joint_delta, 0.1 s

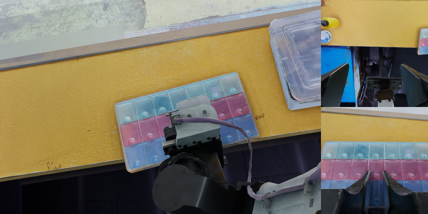R joints 67 99 23 47 57 25, 250 -11 43, 96 10 -27, 11 -99 1, 20. L joints 12 86 111 -86 4 11, 280 303 316, 49 3 -87, 1 -100 -3, 87. Camera 3 -7 712, 39 5 -92, -13 -99 -10

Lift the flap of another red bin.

R500515500504499505483
